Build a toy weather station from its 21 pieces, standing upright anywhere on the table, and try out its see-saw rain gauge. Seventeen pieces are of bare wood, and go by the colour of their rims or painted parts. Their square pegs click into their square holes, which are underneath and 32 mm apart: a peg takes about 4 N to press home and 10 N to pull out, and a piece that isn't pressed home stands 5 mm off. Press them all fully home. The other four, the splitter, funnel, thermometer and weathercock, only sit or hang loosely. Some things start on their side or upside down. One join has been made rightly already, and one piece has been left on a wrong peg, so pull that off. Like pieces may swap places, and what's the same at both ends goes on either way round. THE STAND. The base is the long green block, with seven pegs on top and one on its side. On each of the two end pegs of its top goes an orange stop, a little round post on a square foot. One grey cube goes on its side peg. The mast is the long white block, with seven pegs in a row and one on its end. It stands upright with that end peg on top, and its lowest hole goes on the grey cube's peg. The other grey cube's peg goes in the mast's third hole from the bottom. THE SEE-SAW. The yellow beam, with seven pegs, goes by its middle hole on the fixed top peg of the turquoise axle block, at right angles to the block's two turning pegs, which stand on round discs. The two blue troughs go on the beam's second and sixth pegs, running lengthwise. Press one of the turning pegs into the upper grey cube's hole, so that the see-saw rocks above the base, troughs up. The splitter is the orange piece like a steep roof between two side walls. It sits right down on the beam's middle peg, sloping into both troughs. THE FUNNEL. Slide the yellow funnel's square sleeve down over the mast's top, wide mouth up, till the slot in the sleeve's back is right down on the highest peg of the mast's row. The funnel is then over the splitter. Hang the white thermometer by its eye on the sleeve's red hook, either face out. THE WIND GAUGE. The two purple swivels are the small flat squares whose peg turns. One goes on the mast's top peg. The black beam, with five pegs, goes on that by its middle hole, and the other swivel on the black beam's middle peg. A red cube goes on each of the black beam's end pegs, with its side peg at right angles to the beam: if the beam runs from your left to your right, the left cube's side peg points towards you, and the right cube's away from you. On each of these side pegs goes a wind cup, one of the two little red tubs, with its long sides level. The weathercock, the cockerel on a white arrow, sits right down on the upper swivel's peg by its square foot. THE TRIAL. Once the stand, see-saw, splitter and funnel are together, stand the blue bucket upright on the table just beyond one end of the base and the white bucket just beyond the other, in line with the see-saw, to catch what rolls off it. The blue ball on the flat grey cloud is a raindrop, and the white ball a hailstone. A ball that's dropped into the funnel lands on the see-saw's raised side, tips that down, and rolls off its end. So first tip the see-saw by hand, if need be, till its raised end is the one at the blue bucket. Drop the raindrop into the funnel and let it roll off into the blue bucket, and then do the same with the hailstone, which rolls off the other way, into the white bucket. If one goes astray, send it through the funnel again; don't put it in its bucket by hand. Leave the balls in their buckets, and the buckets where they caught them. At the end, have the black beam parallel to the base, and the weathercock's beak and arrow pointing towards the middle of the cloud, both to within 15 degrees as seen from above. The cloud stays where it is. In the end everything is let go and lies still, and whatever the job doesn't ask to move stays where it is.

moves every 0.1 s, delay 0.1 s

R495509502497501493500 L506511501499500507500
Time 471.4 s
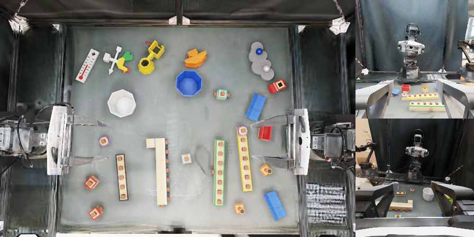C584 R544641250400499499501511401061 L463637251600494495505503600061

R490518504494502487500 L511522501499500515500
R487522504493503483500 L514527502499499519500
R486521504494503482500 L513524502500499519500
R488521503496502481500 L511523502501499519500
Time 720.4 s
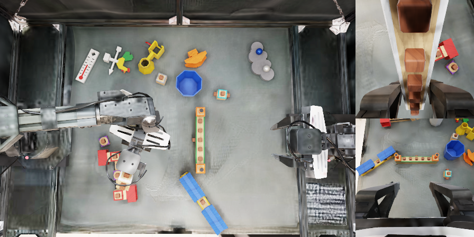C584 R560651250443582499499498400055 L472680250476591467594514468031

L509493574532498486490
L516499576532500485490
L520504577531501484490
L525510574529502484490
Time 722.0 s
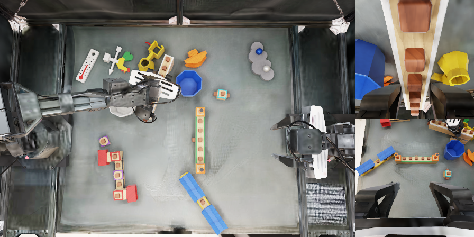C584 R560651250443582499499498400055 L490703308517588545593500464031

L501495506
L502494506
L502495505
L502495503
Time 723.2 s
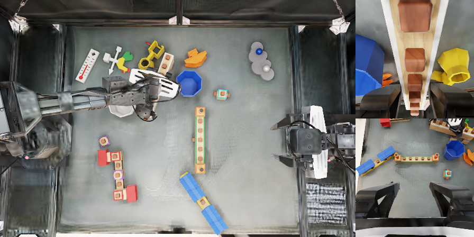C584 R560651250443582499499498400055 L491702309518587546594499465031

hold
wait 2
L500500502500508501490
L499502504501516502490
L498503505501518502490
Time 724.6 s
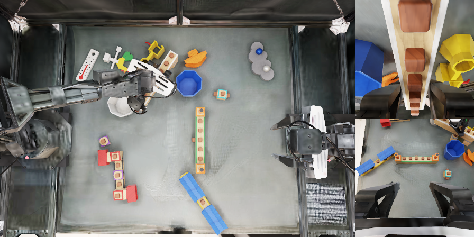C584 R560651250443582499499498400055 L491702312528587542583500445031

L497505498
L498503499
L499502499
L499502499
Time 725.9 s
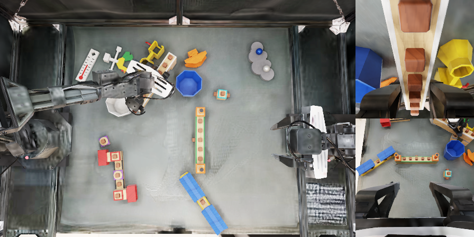C584 R560651250443582499499498400055 L490704311527587541583501444031

L499504501
L499505501
L498507500
L497507500
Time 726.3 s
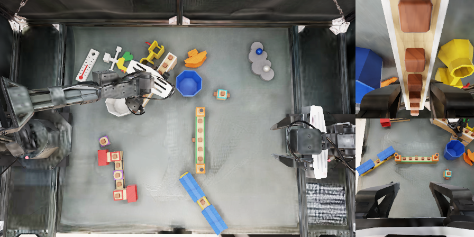C584 R560651250443582499499498400055 L490704311527587541582501443031

L497507500
L498506500
L498506500
L497506500
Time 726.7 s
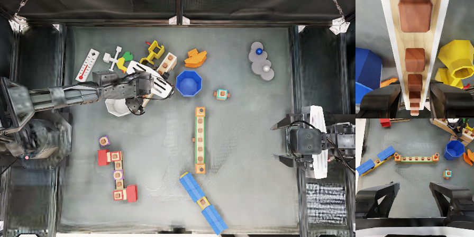C584 R560651250443582499499498400055 L490704311528587541582501443031

L497506499
L498506500
L498506500
L498505499
L498505499
L498505499
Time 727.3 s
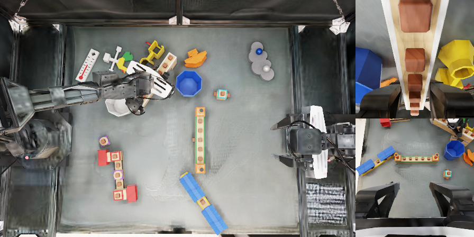C584 R560651250443582499499498400055 L490704311528586542583500444031

L498505499
L498505499
L498505499
L498505499
L498505499
L498505499
L499500500
L500496500500500500490
L505489507
L508484514499499498490
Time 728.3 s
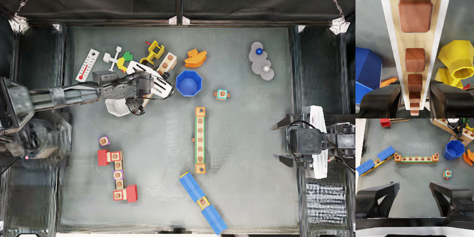C584 R560651250443582499499498400055 L490704311528587541583500444031

L508484513
L507487511500499497490
L504494503
L503497499
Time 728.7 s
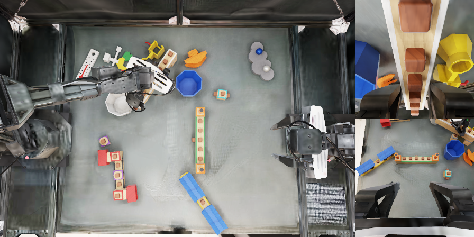C584 R560651250443582499499498400055 L490703313527587540583499444031

L502499498
L501501496
L501501496
L502500496
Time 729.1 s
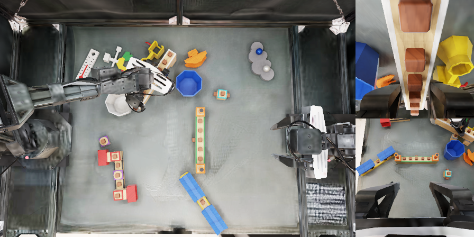C584 R560651250443582499499498400055 L490704313528587540584499445031

L502499496
L503498497
L503497498
L503497498
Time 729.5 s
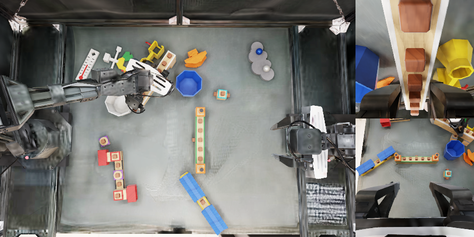C584 R560651250443582499499498400055 L490704313528587541583499445031

L503497498
L503497498
L503497499
L503497499
L502497500
L501497501
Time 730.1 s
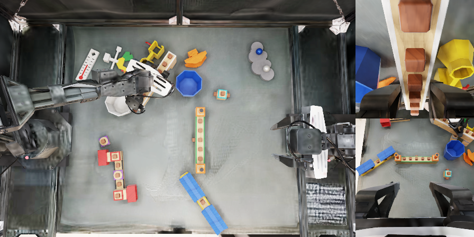C584 R560651250443582499499498400055 L490704312528587541583499444031

L501497501
L501497501
L501497501
L501497501
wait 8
L500501499
hold
L501502499
L500503499
L499505499
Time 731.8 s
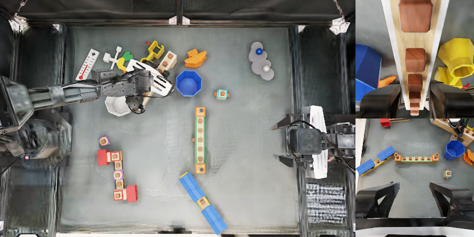C584 R560651250443582499499498400055 L490704312529587541583499444031

L499506498
L497507498
L496509497
L496508497
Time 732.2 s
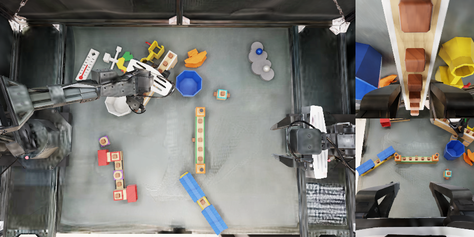C584 R560651250443582499499498400055 L491704312530586541583498444031

L497507497
L497507497
L497507497
L497507497
L498506497
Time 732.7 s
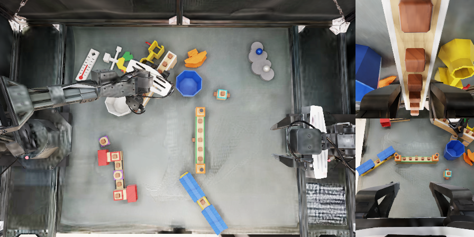C584 R560651250443582499499498400055 L490704312530586541583498444031

L498505498
L498505498
L498505498
L498505498
L499504498
L499505498
L499504498
L499504498
L499504498
L499504498
L499504498
L499504498
L499504498
L499504498
L498504499
L499504498
L500500499
L500496500500500500490
L507490498500499500490
L515483496500498501490
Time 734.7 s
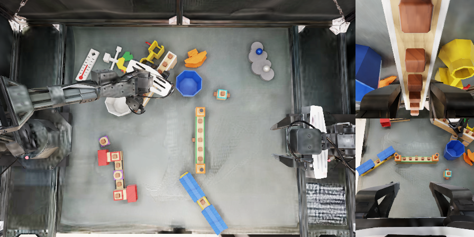C584 R560651250443582499499498400055 L490704312529586541583498445031

L514485497
L512486501
L504492506
L501495508
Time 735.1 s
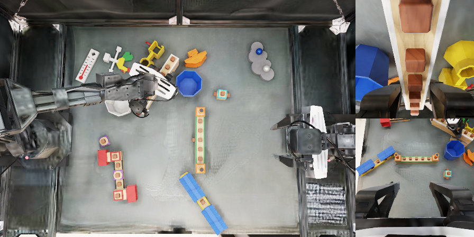C584 R560651250443582499499498400055 L492703309526588540584500446031

L499497508
L496499509
L496499509
L496499509
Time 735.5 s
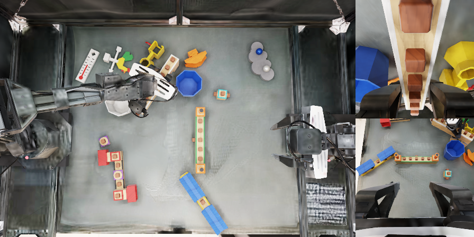C584 R560651250443582499499498400055 L492704309528587540583499445031

L497497508
L497497508
L498496507
L498496507
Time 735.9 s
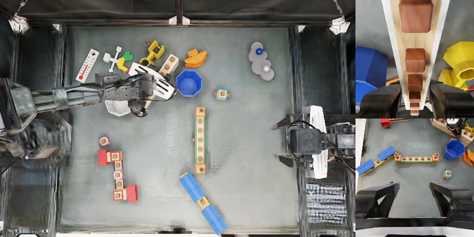C584 R560651250443582499499498400055 L492704310528587541583499444031

L498496507
L498496507
L498497507
L498497506
L499497504
L500498501
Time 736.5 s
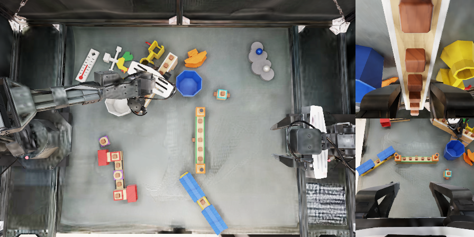C584 R560651250443582499499498400055 L491704311528587541584499446031

L502498499
L502498498
L502498498
L502498498
L501498499
L501498499
L501498499
L501499499
L501499499
L501499499
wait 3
L499500501
L498501501
L498502500
L499503501
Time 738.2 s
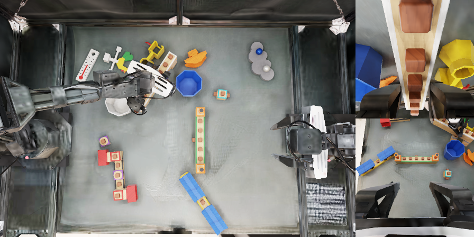C584 R560651250443582499499498400055 L491704311528587541584499446031

L499503501
L498504500
L498505500
L497506499
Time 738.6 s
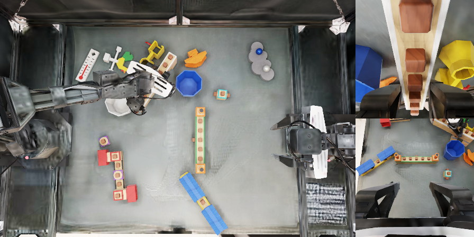C584 R560651250443582499499498400055 L490704311528586542584499446031

L497506499
L498505500
L498505500
L498505500
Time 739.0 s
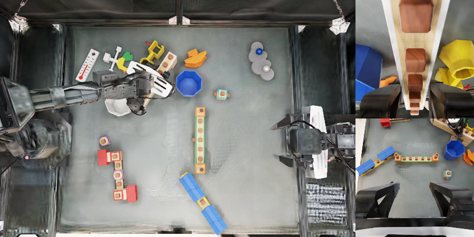C584 R560651250443582499499498400055 L490704311529586542584498446031

L498505500
L498505500
L498505500
L498505500
L498505500
L498505500
L498504500
L498504499
L498504499
L499500499
L501495500500500500490
L506489507
L510483515500502500490
L510483514
L507486511
